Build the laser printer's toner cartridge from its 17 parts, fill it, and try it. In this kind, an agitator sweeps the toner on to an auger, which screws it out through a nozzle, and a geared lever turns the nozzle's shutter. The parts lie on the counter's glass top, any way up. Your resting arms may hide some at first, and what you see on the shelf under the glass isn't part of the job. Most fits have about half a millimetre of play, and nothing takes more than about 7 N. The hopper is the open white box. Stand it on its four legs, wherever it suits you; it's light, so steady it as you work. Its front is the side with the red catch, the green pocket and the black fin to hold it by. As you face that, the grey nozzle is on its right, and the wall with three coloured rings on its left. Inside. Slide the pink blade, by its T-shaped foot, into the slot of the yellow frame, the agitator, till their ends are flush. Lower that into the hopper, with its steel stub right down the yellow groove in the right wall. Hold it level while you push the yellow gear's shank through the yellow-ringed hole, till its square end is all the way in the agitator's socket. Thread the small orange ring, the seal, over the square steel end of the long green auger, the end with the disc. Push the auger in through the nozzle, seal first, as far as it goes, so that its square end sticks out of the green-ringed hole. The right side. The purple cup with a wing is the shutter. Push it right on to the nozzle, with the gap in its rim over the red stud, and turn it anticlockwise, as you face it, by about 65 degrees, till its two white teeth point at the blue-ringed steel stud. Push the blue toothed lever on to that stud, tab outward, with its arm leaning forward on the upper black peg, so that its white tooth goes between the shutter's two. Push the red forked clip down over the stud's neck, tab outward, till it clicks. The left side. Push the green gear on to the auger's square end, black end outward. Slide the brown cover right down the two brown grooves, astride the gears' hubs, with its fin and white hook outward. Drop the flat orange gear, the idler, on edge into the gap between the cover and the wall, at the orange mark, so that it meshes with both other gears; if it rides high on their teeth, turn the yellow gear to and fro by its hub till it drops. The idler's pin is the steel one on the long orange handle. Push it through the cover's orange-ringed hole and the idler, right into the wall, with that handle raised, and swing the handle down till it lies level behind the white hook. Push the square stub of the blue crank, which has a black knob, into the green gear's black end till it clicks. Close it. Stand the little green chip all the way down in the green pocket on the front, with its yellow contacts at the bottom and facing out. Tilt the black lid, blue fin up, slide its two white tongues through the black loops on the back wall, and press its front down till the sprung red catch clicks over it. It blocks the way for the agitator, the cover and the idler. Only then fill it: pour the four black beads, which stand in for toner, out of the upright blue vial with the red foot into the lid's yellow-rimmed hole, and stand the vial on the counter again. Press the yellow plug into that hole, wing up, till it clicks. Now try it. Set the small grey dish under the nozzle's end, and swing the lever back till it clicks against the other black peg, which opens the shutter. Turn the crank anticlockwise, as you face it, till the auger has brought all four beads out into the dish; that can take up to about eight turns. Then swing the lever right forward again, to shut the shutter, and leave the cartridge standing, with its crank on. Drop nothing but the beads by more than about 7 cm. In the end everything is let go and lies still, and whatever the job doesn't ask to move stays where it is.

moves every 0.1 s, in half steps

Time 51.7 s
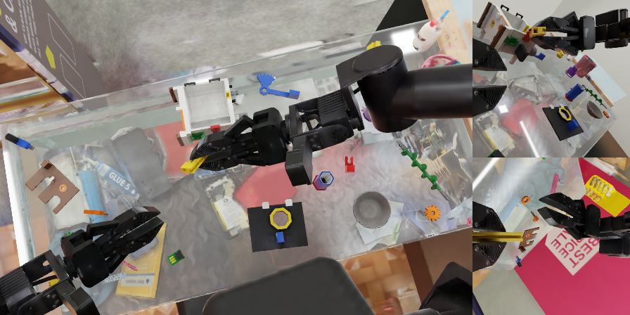C578 R480704296408535481462435565012e604632296 L464716269577537552518565426019e389641179

R504452533492520478490 L461516482477520512500
R500442541494522478490 L447516488477520514500
R501450539496522479490 L449516488477520514500
R503468537496522477490 L452516487475522514500
R501478537496522477490 L451516489475522514500
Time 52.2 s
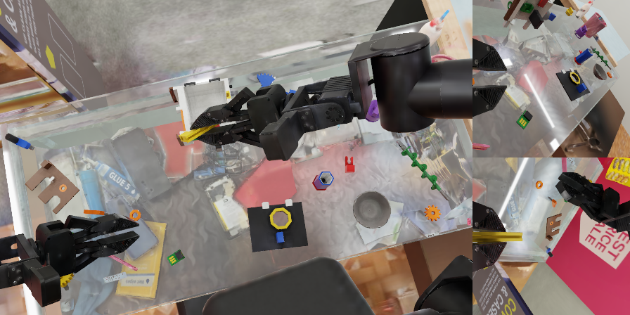C578 R482695307415553497465448578012e607617291 L452721264579556524495545411019e388642182

R499494536494522477490 L453516489477522512500
R499502536494520477490 L453516489475522512500
R502514535495520475490 L453516489475522514500
R501520539495522475490 L453516489477522514500
R499524536496520479490e455480510 L459514490480520510500
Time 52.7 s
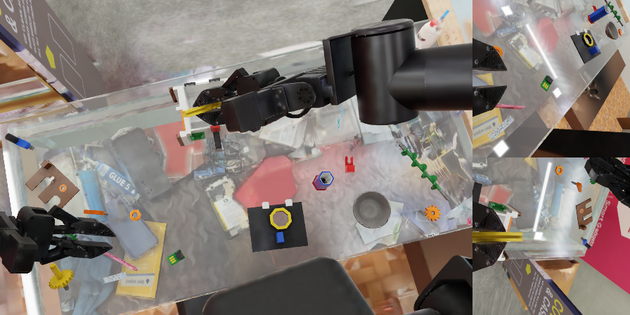C578 R483698317430571510473461588012e598607290 L439726259573568493472521407019e387648190

R498522530497516481490e460488509 L467510494482516509500
R498520522497514485490 L472508497484512507500
R496510509498506491490 L485504501493508505500
R499510508497506493490 L488504500493506503500
R500514510497508493490 L485504495491508504500
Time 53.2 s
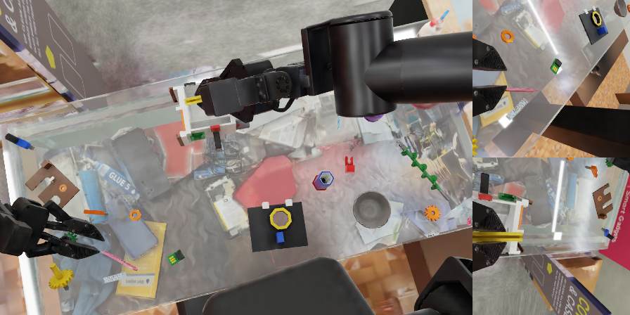C578 R483702323439578515479466591012e591604292 L434728257568570478462509408019e387653196

R498512510498506491490 L486504497493506505500
R499512508497506493490 L488504500495506503500
R497510507499504494490 L486504497493506503500
R499512506497504493490 L488504498493506503500
R499510506497506493490 L488504498493506503500
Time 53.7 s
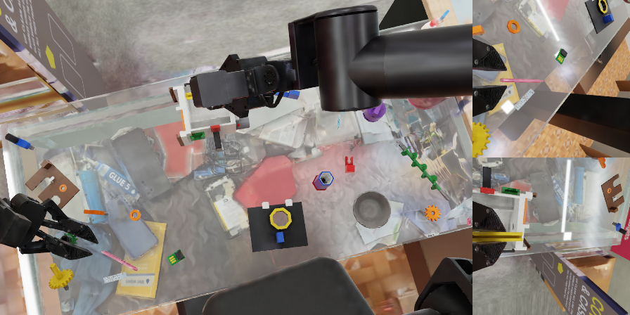C578 R483704326444581517482468593012e587603292 L430729255565570470457502410019e387655199

R499508504499504496490 L492502500
R496504499 L500500502
R499502496
R499502496
R499502496
R499502496
R499502496
R499502496
R499502496
R498502498
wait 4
L516502491
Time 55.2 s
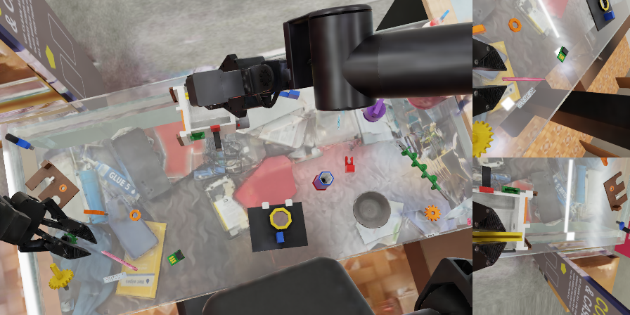C578 R483705326446582517482469593012e585603293 L430729255564570469456501410019e387655200

L527504485
L528506483
L521510486
L516514489
L514514492
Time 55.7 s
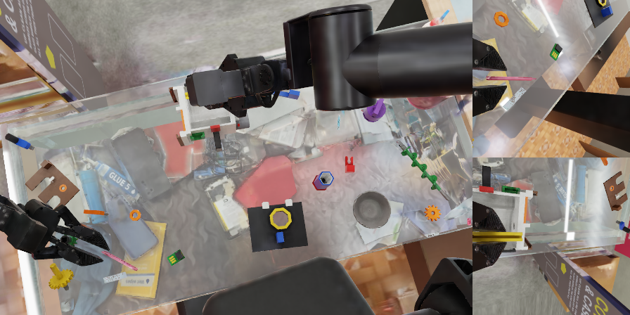C578 R483705326446582517482469593012e585603293 L436731252564570469456501410019e387654198

L509508496
L509508496
L509510496
L509512494
L509512496
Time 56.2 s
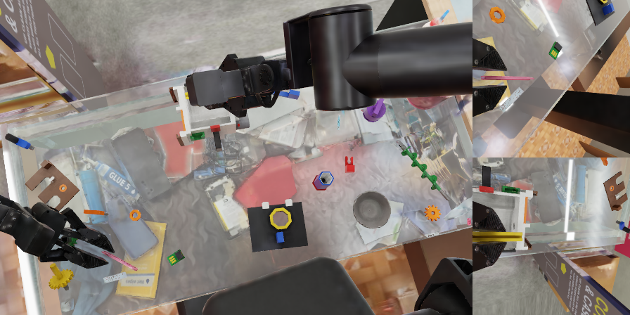C578 R483705326446582517482469593012e585603293 L438733251564570469456501410019e387655198

L509508498
L506504499
hold
hold
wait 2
L500500500500500500481
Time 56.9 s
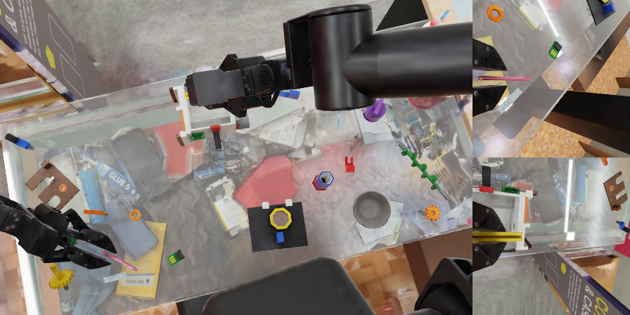C578 R483705326446582517482469593012e585603293 L438734251564570469456501410015e387655198

L500500500500500500481
L500500500500500500488
hold
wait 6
L500472500
R502500500 L500444502
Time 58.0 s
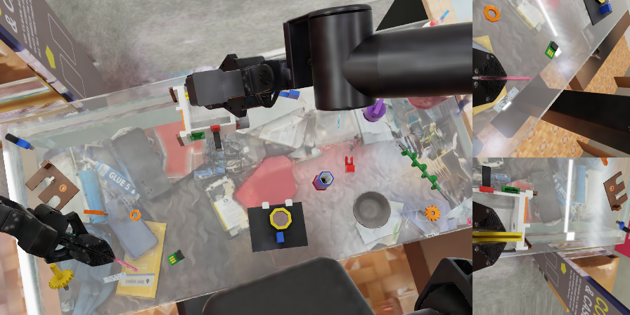C578 R483705326446582517482469593012e585603293 L439731251564570468456500410002e387654197

R502500500 L504442531506492501498
R500500500 L512454555510486502498
L514464554510488500498
L516468556511486498498
L517470562511484498498
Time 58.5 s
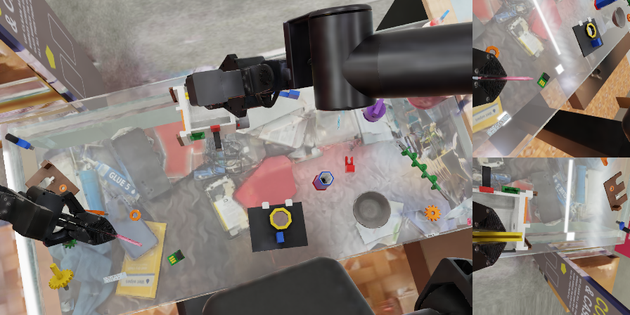C578 R483705326446582517482469593012e585603293 L442721263567571481467506406002e387651196

R502500500 L518470565510484500498
L520470567510484500498
L522470567511484498498
L520470565511484498498
L518470565511484498498
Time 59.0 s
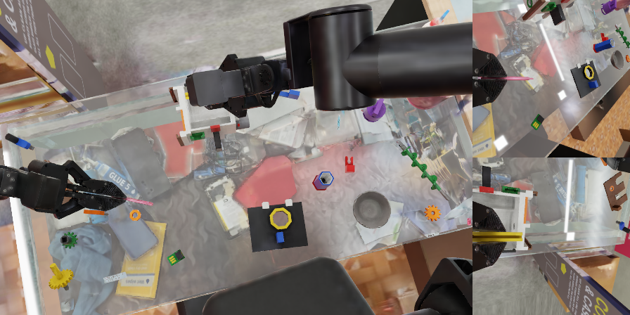C578 R483705326446582517482469593012e585603293 L447715280570572498482514403002e387651199

L520470567511484498498
L521470563510486500498
L523470563510486500498
L522468567511484498498
L521468563511484498498
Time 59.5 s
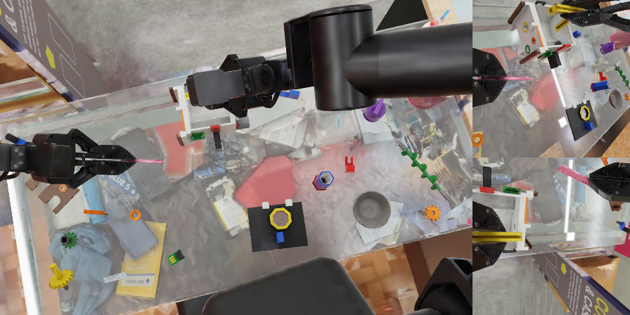C578 R483705326446582517482469593012e585603293 L452709296569571514497522402002e387652204

L521468563511484498498
L522468565511484498498e504518523
L521472559511486498498e506520523
L516484534507492497498
L512490525502494498498
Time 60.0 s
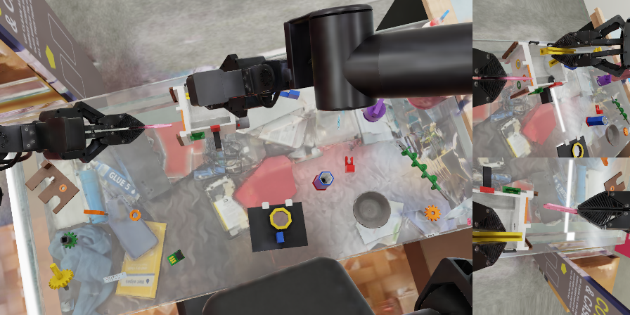C578 R483705326446582517482469593012e585603293 L456703309568568528510529405002e388655209

L510486530504492501498
L512482531506494499498
L509484526504496499498
L504488521502494498498
L505488517504496499498
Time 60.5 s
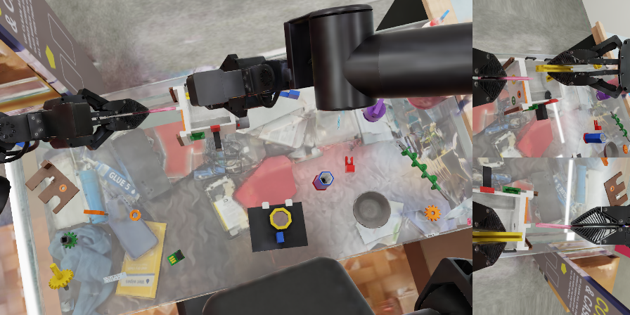C578 R483705326446582517482469593012e585603293 L458701316566567533515531406002e388656212

L504490513504496501498
L503492515
L505490515502498500498
L503490515502496498498
L502492511
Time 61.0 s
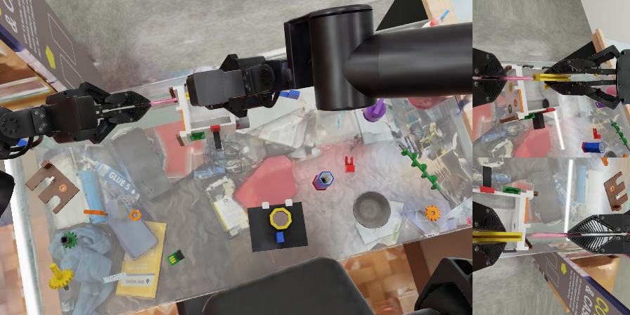C578 R483705326446582517482469593012e585603293 L459699319565566536518533407002e389656214

L502496502
hold
hold
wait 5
L508494501500500502498
L514490503499498504498
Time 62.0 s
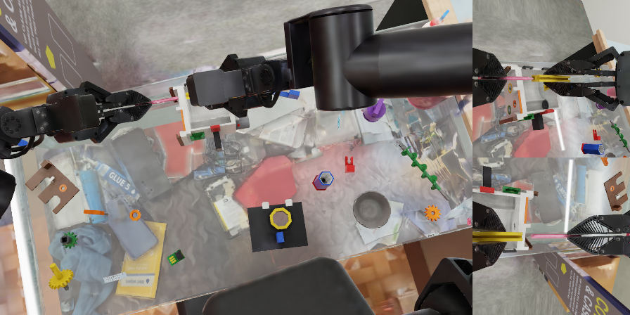C578 R483705326446582517482469593012e585603293 L459699319564567537519533407002e389656214

L518488501
L516492501
L514496503
L510498502
L506500501
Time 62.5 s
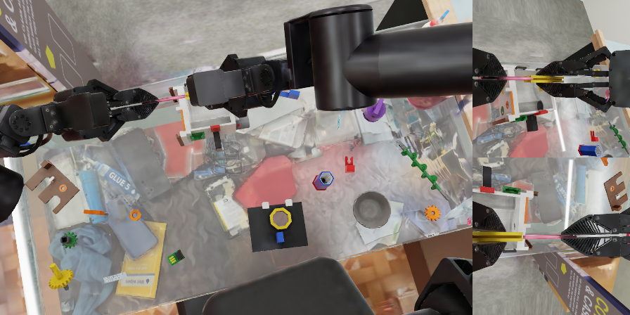C578 R483705326446582517482469593012e585603293 L462697319564567537519533408002e389656215

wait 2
L502502500
L504502501
L502500500
L502498500
hold
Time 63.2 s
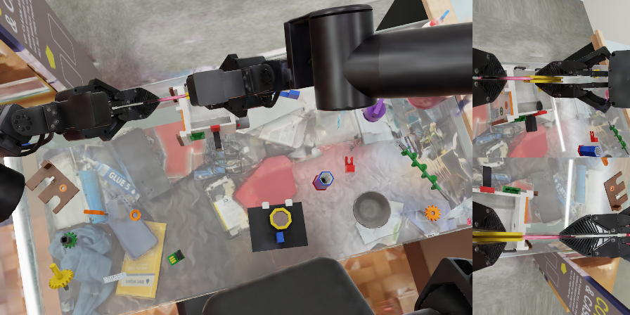C578 R483705326446582517482469593012e585603293 L463698319564567537519533408002e389656216

hold
L502500498
hold
L504500501
L507500503
L506500501
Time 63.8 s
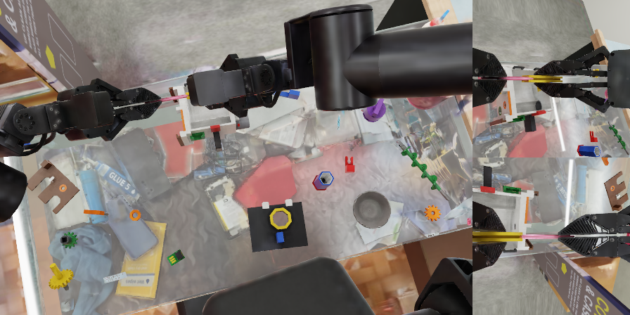C578 R484705326446582517482469593012e585603293 L464698320564568537519533407002e389656216

hold
hold
hold
L512500502
L524500504498500502498
L529500506
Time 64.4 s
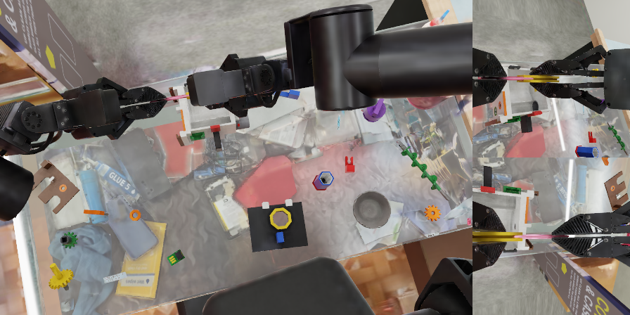C578 R483705326446582517482469593012e585603293 L467698320563568536519532407002e390657218

L531500506
L529500506
L529500506
L518500503
L516500503
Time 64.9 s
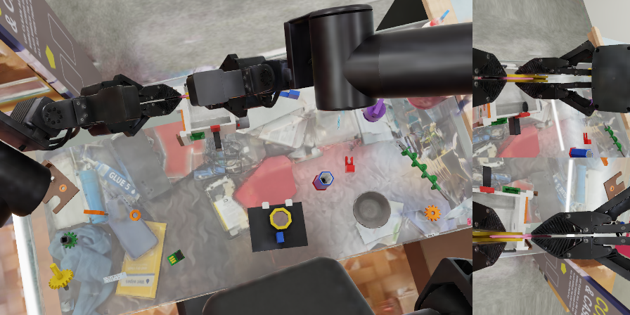C578 R483705326446582517482469593012e585603293 L473698321563568536518532407002e391658223

L517502505
L520500504
L512500502
L510500502
L512500502
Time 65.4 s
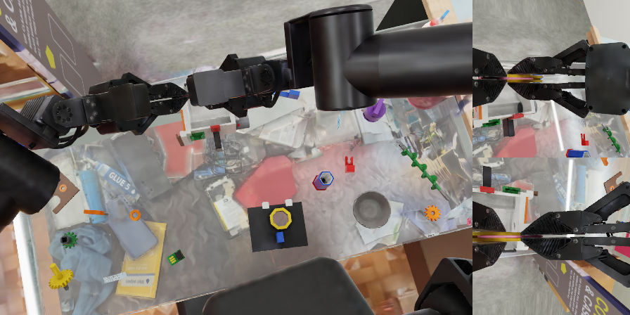C578 R483705326446582517482469593012e585603293 L476698322563568536518532407002e392659225

L514500503
L515500505
L509500504
L504500501
hold
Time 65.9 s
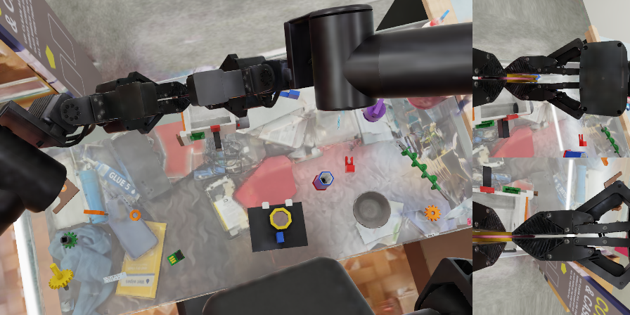C578 R483705326446582517482469593012e585603293 L478698323564568536518532407002e393659227

hold
hold
L500500500500500500514
L500500500500500500509
L500500500500500500506
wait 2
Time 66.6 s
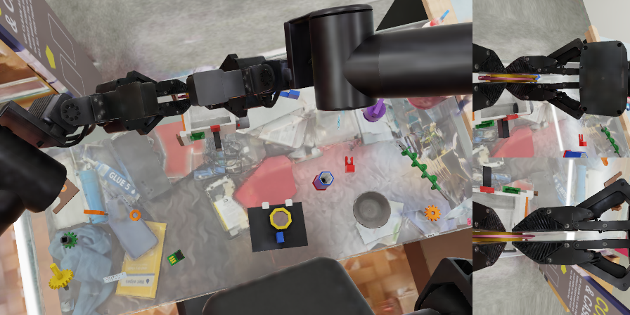C578 R483705326446582517482469593012e585603293 L478698323564568536518532407010e393659226

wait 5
L480500496
L463498493
L466502496
L472502497
L473502493
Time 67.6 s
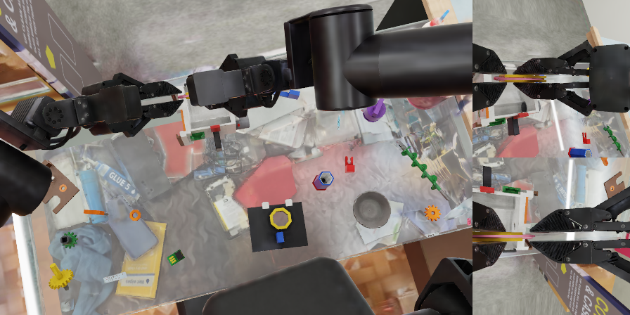C578 R483705326446582517482469593012e585603293 L472697321564568536518533407010e391658223

L470502496
L476502496
L486502497
L490508500
L491512502
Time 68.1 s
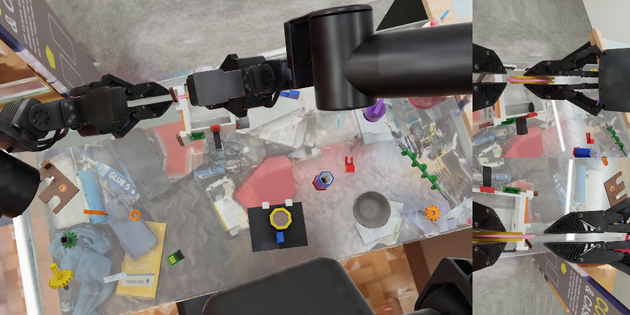C578 R483705326446582517482469593012e585603293 L468697321564568537518533407010e390657220

L491514502
L491516502
L494514501
L496510499
L498506498
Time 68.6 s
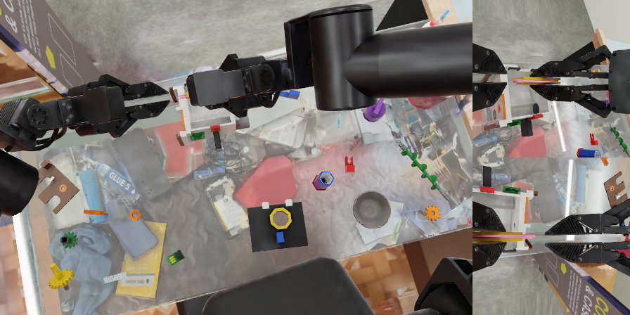C578 R483705326446582517482469593012e585603293 L467700322563568537518533407010e390658220

L500504498
L500504498
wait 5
L500500500500500500489
L500500500500500500489
L500500500500500500494
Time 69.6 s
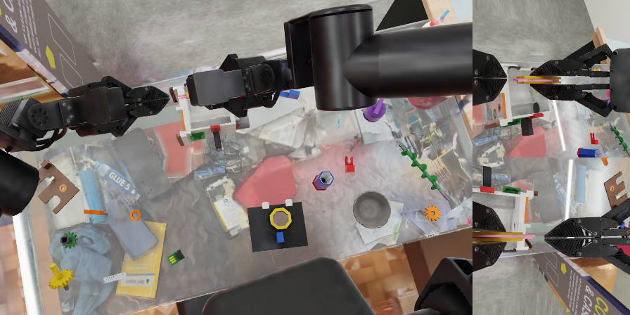C578 R483705326446582517482469593012e585603293 L467700322564568536518532407000e391658220

hold
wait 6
L510502502
L518502503
L520500504
L516498503
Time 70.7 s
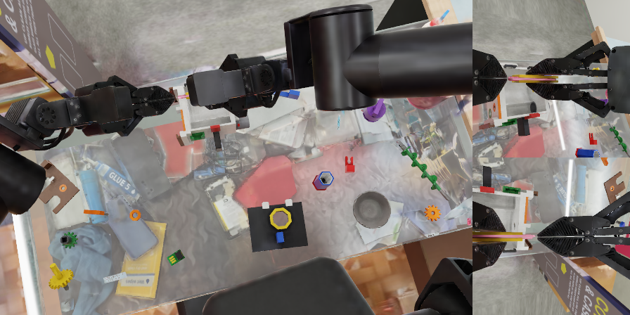C578 R483705326446582517482469593012e585603293 L469701322564568536518532407000e391659221

L513498505
L515498505
L511498504
L510496502
L509498504
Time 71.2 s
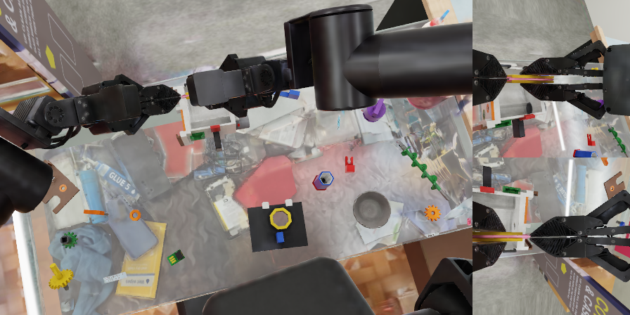C578 R483705326446582517482469593012e585603293 L472701323563568536518532407000e392659223

L508498501
L504498501
hold
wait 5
L506500501
L510500502
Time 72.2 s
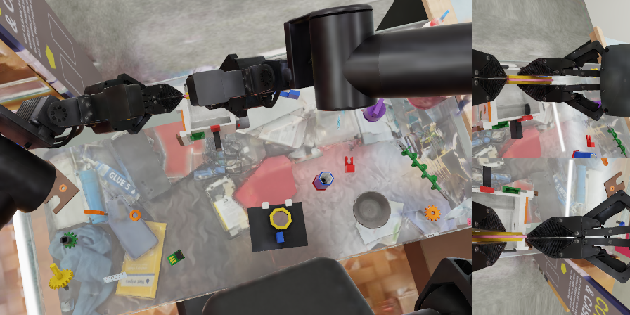C578 R483705326446582517482469593012e585603293 L473701323563568536518532407000e392660224

L510498502
L504498501
hold
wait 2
L482506476499512508500
L462512454499522514500
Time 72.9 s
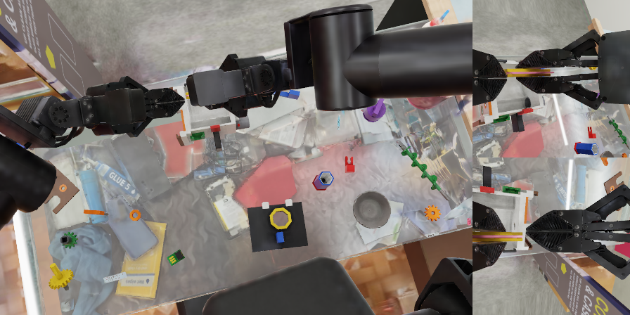C578 R483705326446582517482469593012e585603293 L472701319563570532511533406000e392659223

L455514459501518515500
L455516457501518515500
L455516447499524514500
L456514455499520514500
L453516457501518515500
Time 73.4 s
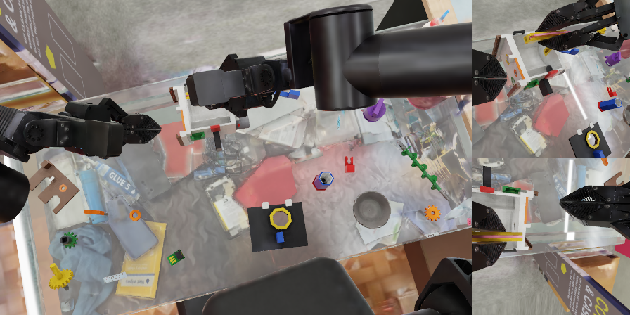C578 R483705326446582517482469593012e585603293 L462705307559578521488534407000e389655215

L453516448501522515500
L456516455499518514500
R500502500 L456516455499518514500
R498502500498500502490 L455516449499524516500
R498502500 L456516455499520514500
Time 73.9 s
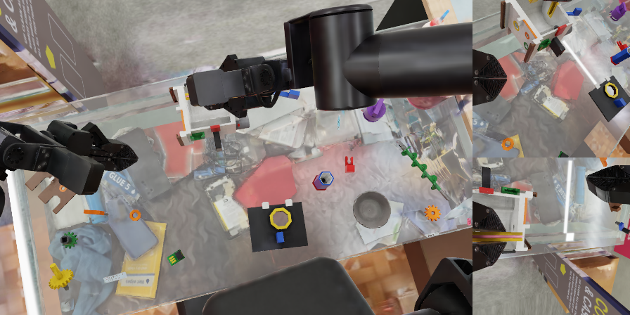C578 R483705326445582516482470594012e585603293 L451708295551585510465532412000e387652208

R500504502499500504490 L458516455502520513500
L453518448501522516500
R502504498499502504490 L456516453499518514500
R500502498 L458516453499520514500
R500504498497500504490 L453518446499522516500
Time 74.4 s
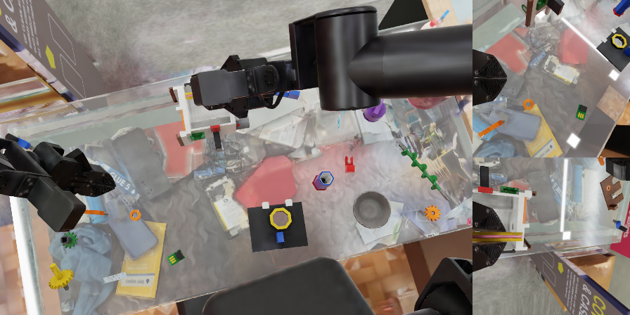C578 R483705326443580516484469594012e587605293 L441711283541591502444527422000e387650203

R500504500 L458516453499518514500
R502506502 L456516453499520514500
R500504502500500502490 L453516446499524516500
L458514453499520514500
R500502500499500504490 L458514453499520514500
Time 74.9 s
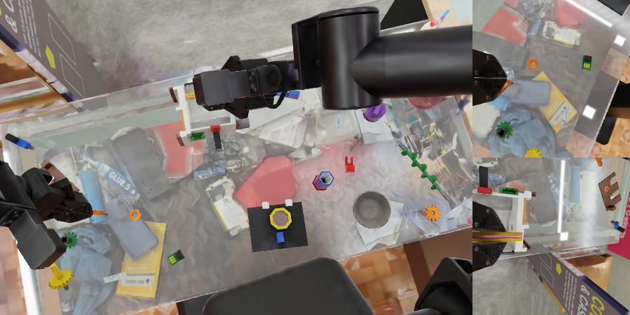C578 R483706326441579515484470594012e588606294 L431715271529596495426519435000e386647197

R498502500 L453516446499522516500
R502506500499500504490 L458516453499518514500
L458514451500520512500
R502504500 L459514449499522514500
R498502498500500502490 L460514454499518514500
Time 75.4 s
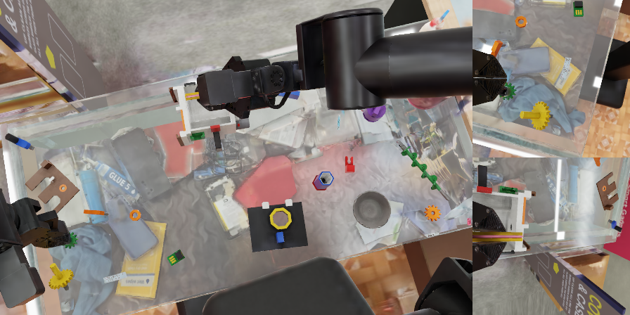C578 R483707326439578515484470594012e589607294 L420718259515599492413509451000e387644191

L477508471500512508500
R500502500 L482506478501510506500
R500502500500500502490 L482508476501510506500
L482508476499508506500
L484506479499508506500
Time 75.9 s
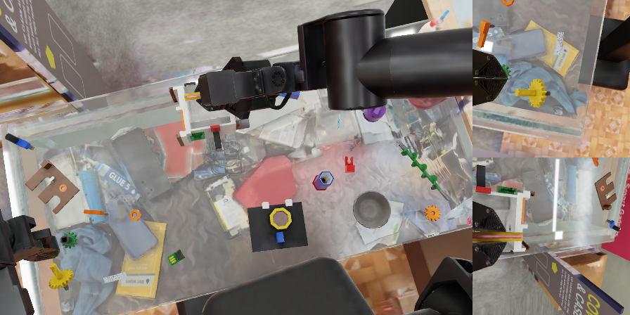C578 R483707325438577515485470594012e590608294 L415720253508599491409504459000e387643188

R500502500 L487504483499508504500
R500502500500500502490 L490504486499506504500
L490504488
L492504488500504502500
L490504488499506504500
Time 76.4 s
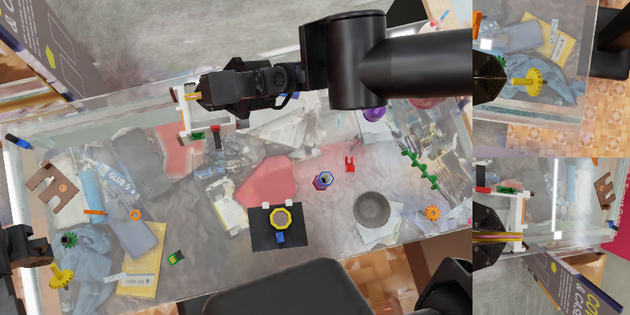C578 R483707325438577515485470594012e590608294 L413721250505599491407501464000e387642186

R500502500 L492504488
L495502493
L499502496
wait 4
R500508500
R498514502500502498490
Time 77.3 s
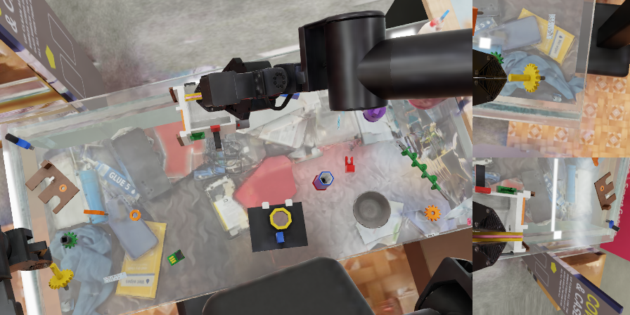C578 R482708326438577515485470594012e590609295 L412721249504600491406500465000e388641186

R500512500
R500508500501500496490
R500510502
R500506502
R504502501
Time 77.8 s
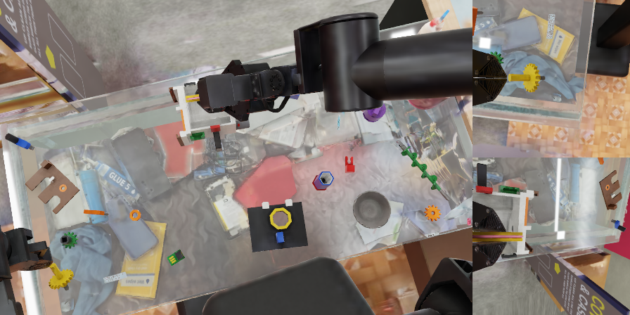C578 R483710326439578516485470594012e588609295 L412721249504599491406500465000e388641186

R504502501501500494490
R502504500502500488490
R500504502503498486490
R498504502505498485490
R498500502504500491490
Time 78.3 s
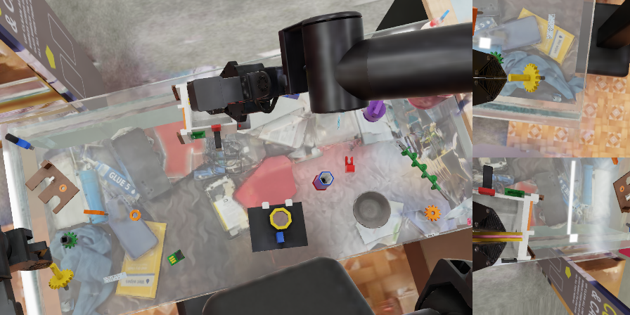C578 R484712326448584517482470594012e583606295 L412721249504599491406500465000e388641186

R496496501
R497496504
R498496502
R498496502
R498496502
R498496502
R498496502
R498496502
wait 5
R500504500500504500490
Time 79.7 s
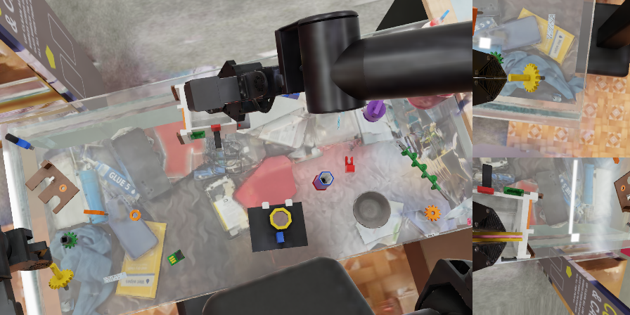C578 R483712326448584518483469594012e582606295 L412721249504599491406500465000e388641186

R500508500500508500490
R502510498500508498490
R503512494500506498490
R503510496
R503508494
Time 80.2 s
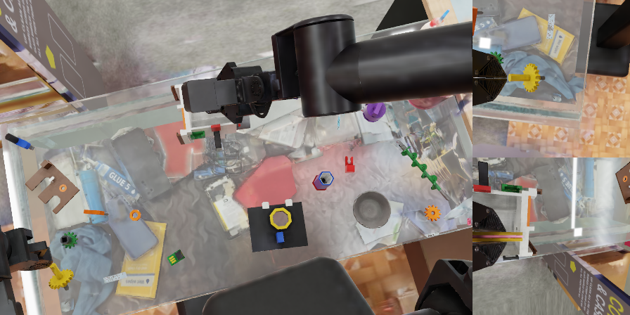C578 R483713327449584521487469594012e581606295 L412721249504599491406500465000e388641186

R503506496
R503506496
R502506498
R502506498
R503504496
R502504498
R502504498
R502504498
R502504498
R502504498
R502504498
R502504498
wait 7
R500504500
R498508500
R498512500
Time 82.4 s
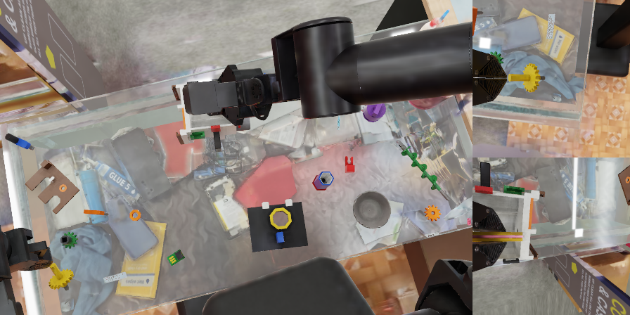C578 R484715326450584521487469594012e580607295 L412721249504599491406500465000e388641186

R498512500
R498512502
R498510502
R498506502
hold
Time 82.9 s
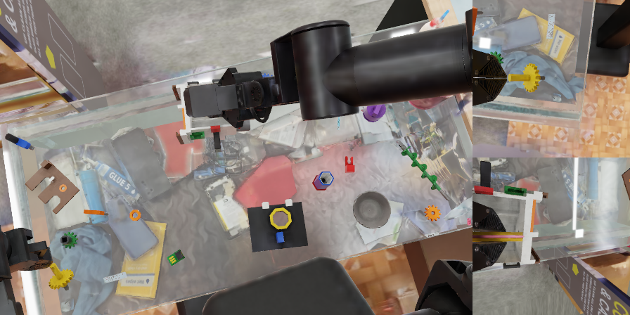C578 R484717326450584521487469594012e580608296 L412721249504599491406500465000e388641186

R498498502
R498498502
R498498502
R498498502
R498498502
R498498502
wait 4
R500504502500502498490
R500510500
R500514498500504498490
R502516498
